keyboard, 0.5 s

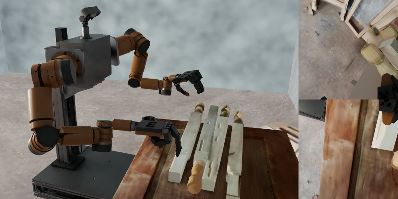R 77 718 1295, 16 98 6, -65 6 76, 76, tips -95 -69 154, -121 -147 156, -99 -169 153, -37 -90 44, -19 -109 35. L 310 714 2092, 30 90 -32, 88 -39 -27, 76, tips -98 69 154, -122 148 155, -96 166 153, -37 90 42, -18 109 35. Camera 870, 0 34 94, 100 0 0

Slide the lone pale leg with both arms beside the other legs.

esc
